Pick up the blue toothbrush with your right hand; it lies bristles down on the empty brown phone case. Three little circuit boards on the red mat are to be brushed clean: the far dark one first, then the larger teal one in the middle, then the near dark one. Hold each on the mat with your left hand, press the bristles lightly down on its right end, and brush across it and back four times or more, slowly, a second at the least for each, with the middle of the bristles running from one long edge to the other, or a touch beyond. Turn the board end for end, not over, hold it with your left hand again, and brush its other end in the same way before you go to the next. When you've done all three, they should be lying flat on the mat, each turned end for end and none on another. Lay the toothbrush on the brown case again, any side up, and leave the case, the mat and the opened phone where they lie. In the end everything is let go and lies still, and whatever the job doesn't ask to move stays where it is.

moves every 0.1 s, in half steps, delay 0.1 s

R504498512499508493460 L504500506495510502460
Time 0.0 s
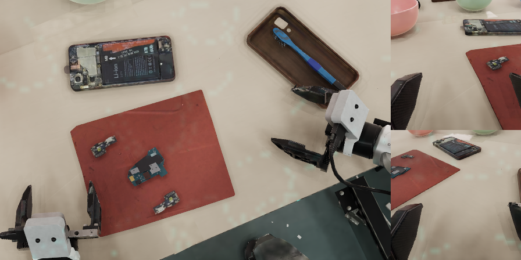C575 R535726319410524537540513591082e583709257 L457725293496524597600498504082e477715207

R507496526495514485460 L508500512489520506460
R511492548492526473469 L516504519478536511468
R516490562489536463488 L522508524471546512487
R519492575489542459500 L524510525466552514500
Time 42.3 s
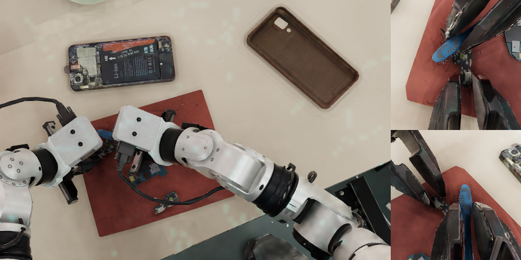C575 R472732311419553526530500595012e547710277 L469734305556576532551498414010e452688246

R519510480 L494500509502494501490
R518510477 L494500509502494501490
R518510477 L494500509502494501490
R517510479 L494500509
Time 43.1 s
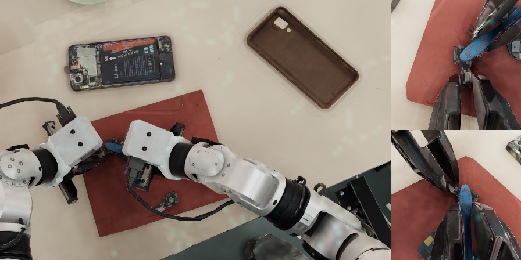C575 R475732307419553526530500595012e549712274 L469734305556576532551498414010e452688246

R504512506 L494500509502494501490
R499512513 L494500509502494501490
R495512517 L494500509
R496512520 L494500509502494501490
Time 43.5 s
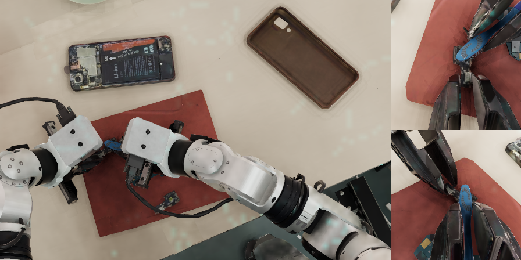C575 R474732309419553525529500596012e549711275 L469734305556576532551498414010e452688246

R496512520 L494500509
R497512518 L494500509502494501490
R499512513 L494500509502494501490
R501510509 L494500509502494501490
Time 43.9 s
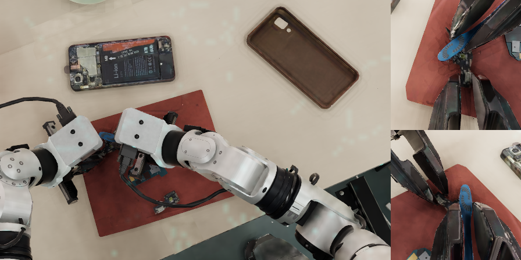C575 R472732312419553525530500596012e546710277 L469734305556576532551498414010e452688246

R503510503 L494500509502494501490
R507510499 L494500509502494501490
R512510492 L494500509502494501490
R517510485 L494500509502494501490
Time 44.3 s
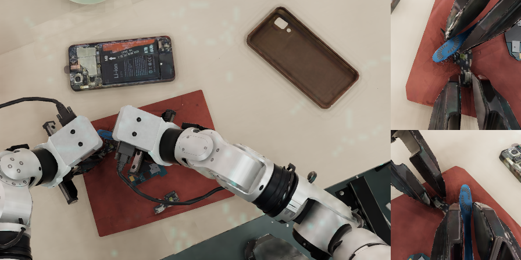C575 R472732312419553526530500595012e546710277 L469734305556576532551498414010e452688246

R519510480 L494500509502494501490
R518510477 L494500509502494501490
R518510477 L494500509502494501490
R516510481 L494500509502494501490
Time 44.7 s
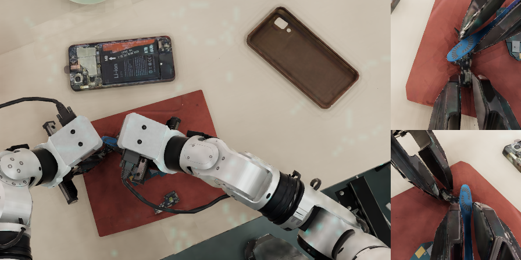C575 R474732308419553526531500595012e548711275 L469734305556576532551498414010e452688246

R515510485 L494500509502494501490
R515512489 L494500509502494501490
R513512495 L494500509502494501490
R509512499 L494500509502494501490
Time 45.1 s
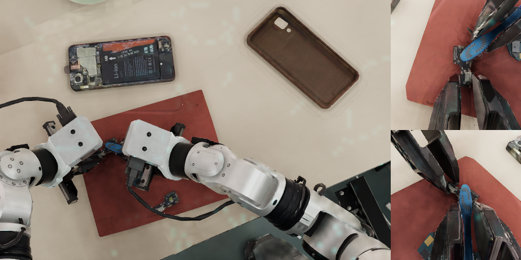C575 R475732307419553526530500595012e549712274 L469734305556576532551498414010e452688246

R503512508 L494500509
R499512513 L494500509502494501490
R495512517 L494500509502494501490
R496512520 L494500509502494501490
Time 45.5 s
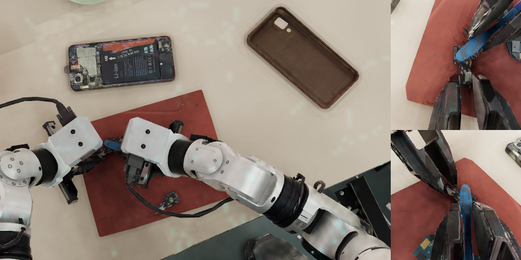C575 R474732309419553525529500596012e548711275 L469734305556576532551498414010e452688246

R496512520 L494500509502494501490
R497512518 L494500509502494501490
R499512513 L494500509502494501490
R501510509 L494500509502494501490
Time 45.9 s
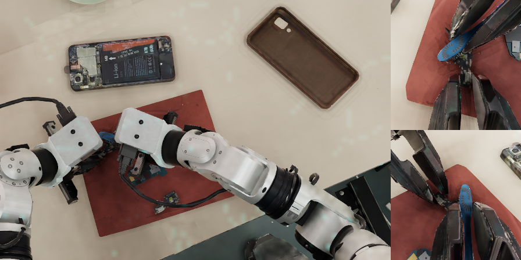C575 R472732311419553525530500596012e546710277 L469734305556576532551498414010e452688246

R504510502 L494500509502494501490
R507510499 L494500509502494501490
R512510492 L494500509502494501490
R515510485 L494500509502494501490
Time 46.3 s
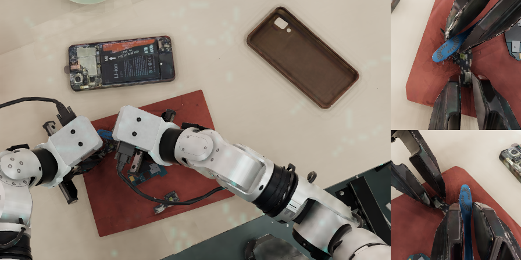C575 R472732311419553526530500595012e546710276 L469734305556576532551498414010e452688246

R519510480 L494500509502494501490
R520510478 L494500509502494501490
R518510477 L494500509502494501490
R515508478 L494500509502494501490
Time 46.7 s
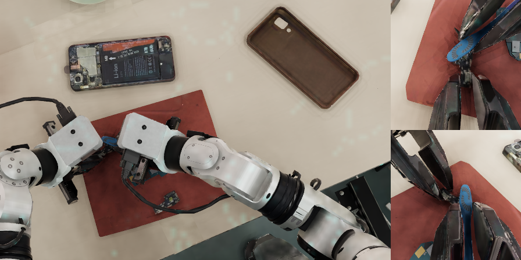C575 R474732308419553526531500595012e548711275 L469734305556576532551498414010e452688246

R515510485 L494500509502494501490
R515512489 L494500509502494501490
R512512496 L494500509502494501490
R509512499 L494500509502494501490
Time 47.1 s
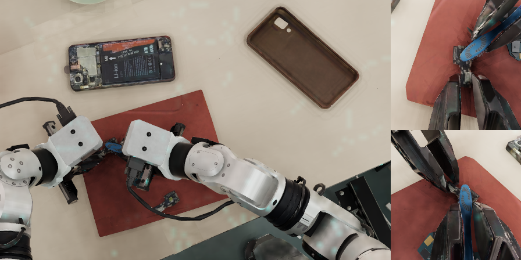C575 R475732307419553526530500595012e549712274 L469734305556576532551498414010e452688246

R504512506 L494500509502494501490
R499512513 L494500509502494501490
R495512517 L494500509502494501490
R497512518 L494500509502494501490
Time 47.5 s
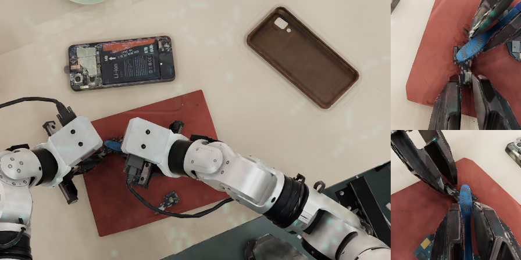C575 R474732309419553525530500596012e548711275 L469734305556576532551498414010e452688246

R498512516 L494500509502494501490
R500512515 L494500509502494501490
R501512513 L494500509502494501490
R502510512 L494500509502494501490
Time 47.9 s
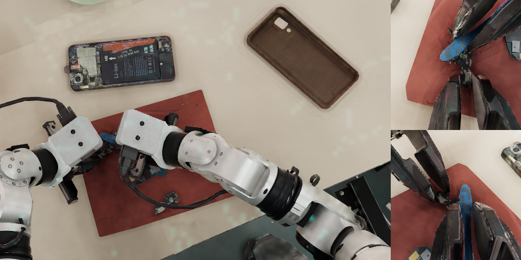C575 R472732311419553525529500596012e547710277 L469734305556576532551498414010e452688246

R501508507 L494500509502494501490
R505508504 L494500509502494501490
R506508502 L494500509502494501490
R506508502 L494500509502494501490
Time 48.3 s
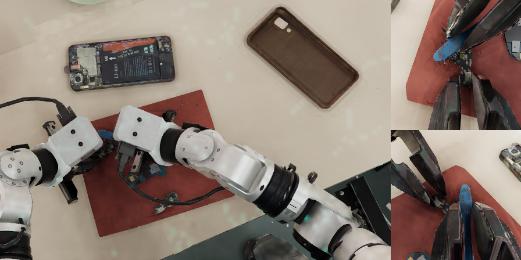C575 R472732312419553525530501595012e546709277 L469734305556576532551498414010e452688246

R506508502 L494500509502494501490
R506508502 L494500509502494501490
R506506500 L494500509502494501490
R506506500 L494500509502494501490
R506506500 L494500509502494501490
R503504499 L494500509502494501490
R503504499 L494500509502494501490
R503504499 L494500509502494501490
L493500508502494501490
L494500509502494501490
R507490499 L497500503502494501490
R512476496 L500500500502494501490
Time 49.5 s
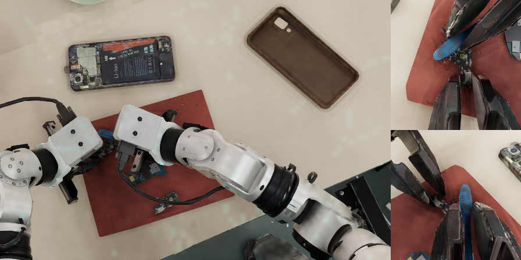C575 R473732312420554525530501595012e546709277 L469734305556577532551498414010e452688246

R516470493
R512460492
R532460481503490508490 L497494501499496497517
R553464470503484508490 L497488501499496497517
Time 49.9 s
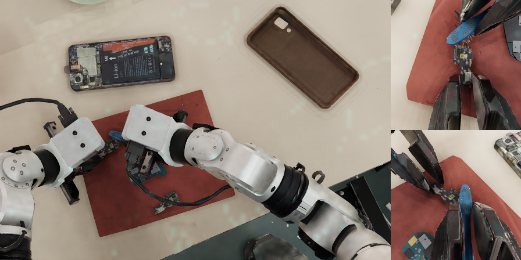C575 R479730311422558525531501595012e551710277 L469734305555577533552500414013e451688245

R567470463503480508490 L497468503499496497512
R561468456503476510490 L493450508503492499500
R552474463503480510490 L512452503503492497519
R539478468504482510490 L534464497506494496519
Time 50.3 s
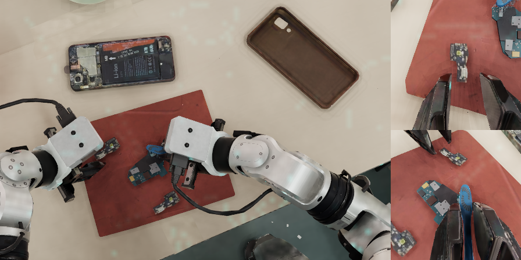C575 R494730304421559516521502598012e564711275 L470730303553579531553497415039e450686243

R514482482504488512490 L562476486506492496510
R499486493504492510490 L577482475506488496500
R489486500504496510490 L570488481506490496500
R493488501504498506490 L550494488506492496500
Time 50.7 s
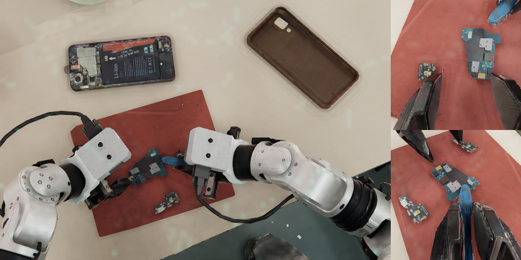C575 R496730302419557513517502598012e569710273 L482731297553578533556497417044e449687240

R493488501504498506490 L521498502507494499500
R493488501504498506490 L510500508505496498500
R493488501504496506490 L501494513505496498500
R493488501504496506490 L497492514505496498500
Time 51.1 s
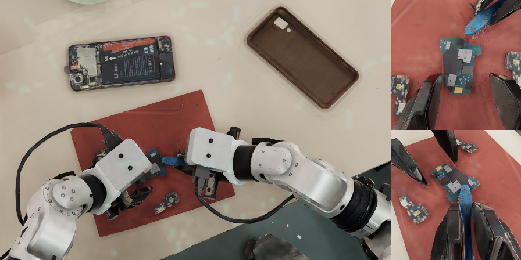C575 R496730302418556513517502598012e569710273 L485732297553578534557497418044e449688239

R496490500 L495490511505496498500
R496492500 L495488511505498498500
R497494501 L495488511
R497496501 L495488511
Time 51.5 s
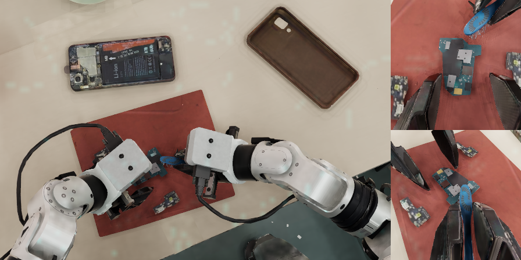C575 R495729302417555513516502599012e569710273 L485733297553578534557497418044e449688239

L495488511
L499490508
L500494506
L500496504
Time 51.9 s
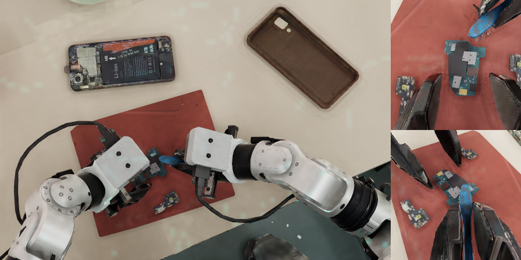C575 R495728302417554513516501599012e569710273 L484731298553577536558498418044e449688239

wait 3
L499508497
L500516496500504500500
L500522496
L500526496
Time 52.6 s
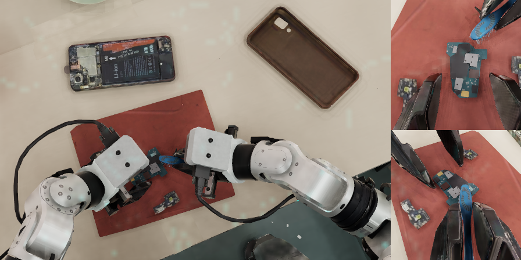C575 R495728302417554513516501599012e569710273 L484733298554576536557499418044e449689239

L499520493
L498512495
L498508495
L498508495
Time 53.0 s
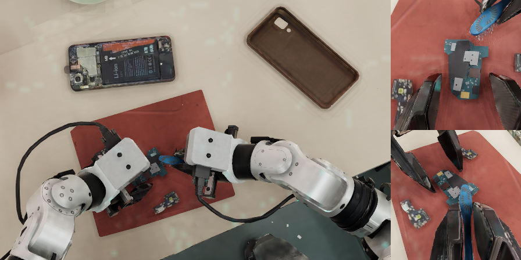C575 R495729302417554513516501599012e569710273 L484734298554576536557499418044e449690239

L500508496499500502489
L500508496499500502489
L500506496497500501487
L500506494497500501492
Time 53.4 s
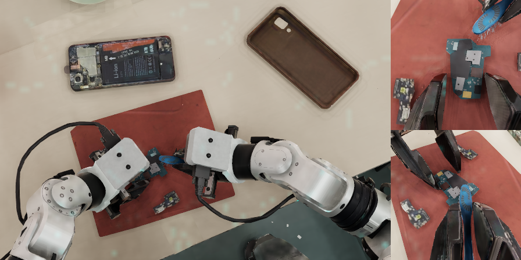C575 R495729302417554513516501599012e569710273 L484734298554576537557500418031e449690239

L500506494497500501486
L500504494497500501487
L500504496497500501488
L500504496496500498488
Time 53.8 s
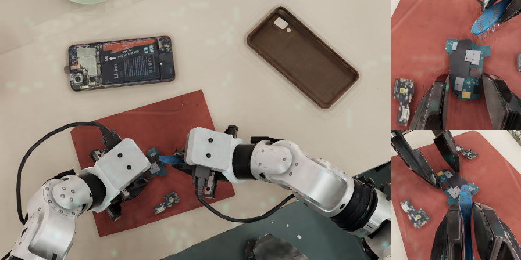C575 R495729302417554513516501599012e569710273 L484734298553576537557500418029e449690238

L500504496498500499488
L500504496
L499504497
L499504497
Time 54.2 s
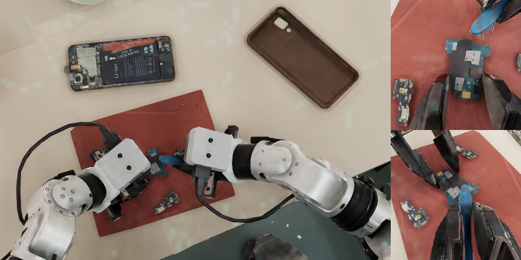C575 R495729301417554513516501599012e569711272 L484734298554576537556500417029e449690238

L499504497
L499504497
L499504497
L499504497
L499504497
R499502493 L499504497
R497506486 L499504497
R498508480 L499504497
R495510476 L499504497
R495508481 L499504497
R498512488 L499504497
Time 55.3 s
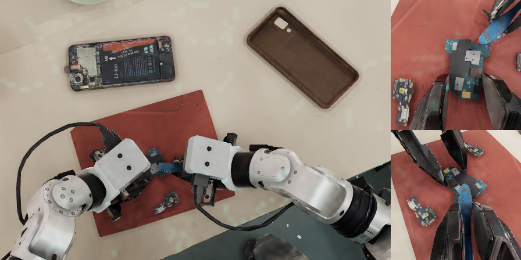C575 R495730299417555513516501599012e569711271 L484734298554576537556500417029e449690238

R500516494 L499504497
R500520496 L499504497
R500518500 L499504497
R500512504 L499504497
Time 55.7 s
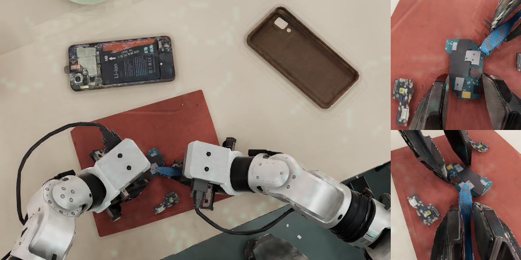C575 R494732299416553513516500599012e569712270 L484734298554576537556500417029e449690238

R498510510 L499504497
R495510513 L499504497
R491510516496502494490 L499504497
R491510516495502496490 L499504497
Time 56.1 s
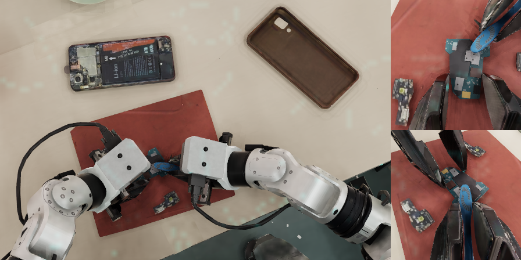C575 R492732301416553513515500599012e568711272 L484734298554576537556500417029e449690238

R492510514 L499504497
R492510514 L499504497
R491510516 L499504497
R491510516 L499504497
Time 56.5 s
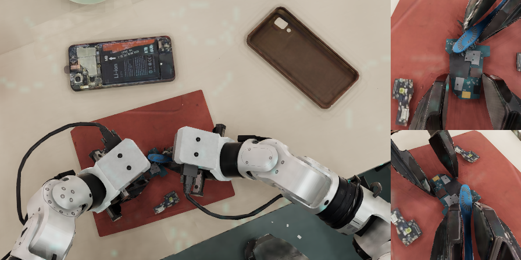C575 R490732304416553512515501599012e565711274 L484734298554576537556500417029e449690238

R491510516 L499504497
R491510516 L499504497
R492510514 L499504497
R493510512 L499504497
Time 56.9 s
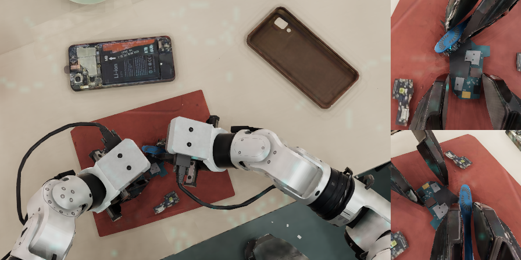C575 R488732307416553512515501599012e563710276 L484734298554576537556500417029e449690238

R493510508 L499504497
R498510499 L499504497
R506508491 L499504497
R511508485 L499504497
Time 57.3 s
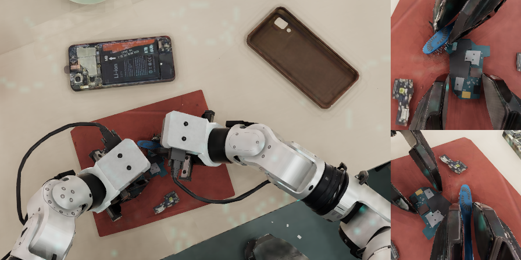C575 R487732308416553513516501599012e562710276 L484734298554576537556500417029e449690238

R515508478 L499504497
R516508476 L499504497
R516508476 L499504497
R516508476 L499504497
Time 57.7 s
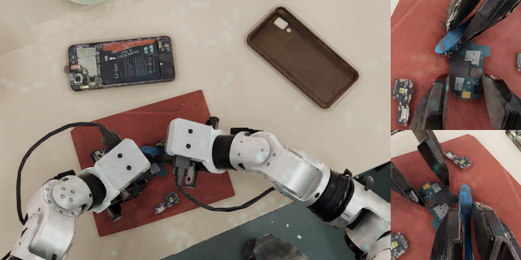C575 R489732305416553513516500599012e564711275 L484734298554576537556500417029e449690238

R518508477 L499504497
R518508477 L499504497
R518508477 L499504497
R517508479 L499504497
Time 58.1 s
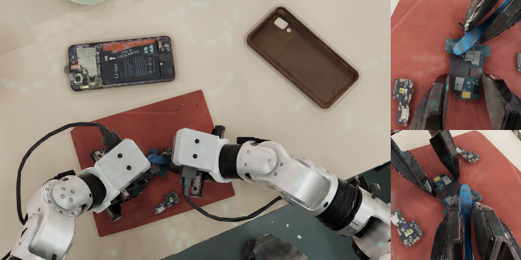C575 R491732301416553513516500599012e567711272 L484734298554576537556500417029e449690238

R517508479 L499504497
R516508481 L499504497
R518508483 L499504497
R517510485 L499504497
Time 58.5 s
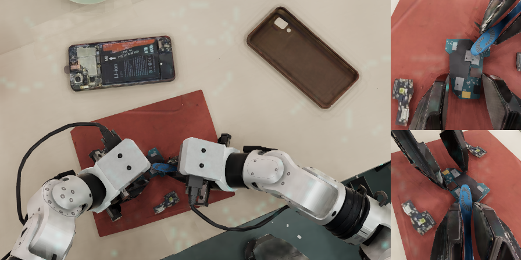C575 R493732299416553513516500599012e568712271 L484734298554576537556500417029e449690238

R511510494 L499504497
R506510502 L499504497
R501510509 L499502497
R496510516 L499504497
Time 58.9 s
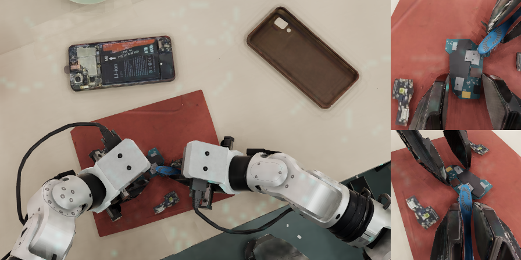C575 R494732299416553512515500599012e569712271 L484734298554576537556500417029e449690238

R493510517 L499504497
R491510516 L499504497
R491510516 L499504497
R491510516 L499504497
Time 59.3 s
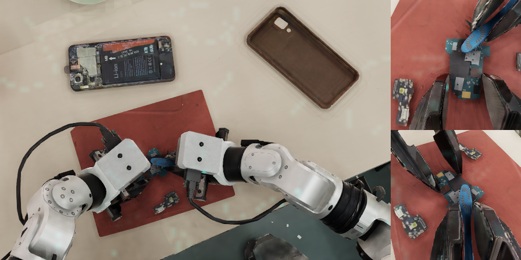C575 R491732303416553513515500599012e566711273 L484734298554576537556500417029e449690238

R491510516 L499504497
R492510514 L499504497
R492512514 L499504497
R492510514 L499504497
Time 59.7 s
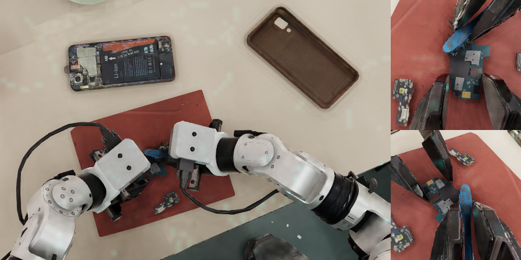C575 R489732306416553512515501599012e564710275 L484734298554576537556500417029e449690238

R493510512 L499504497
R494510510 L499504497
R492510510 L499504497
R497510501 L499504497
